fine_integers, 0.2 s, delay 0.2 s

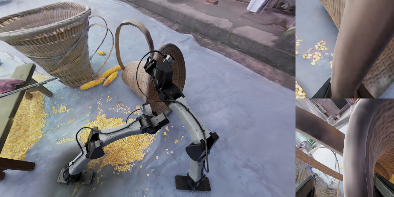R 488 -78 514, 98 21 2, 17 -73 -66, 61. L 359 -63 212, 87 14 -48, 30 -91 27, 22. Camera -86 -66 900, 63 1 -77, 5 -100 2
48845,-7792,51364,-17768,4644,-16811,6114,35881,-6343,21159,25636,6233,15639,2200

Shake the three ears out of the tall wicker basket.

51561,-7258,50029,-18043,4723,-16758,6016,35881,-6344,21159,25636,6234,15639,0
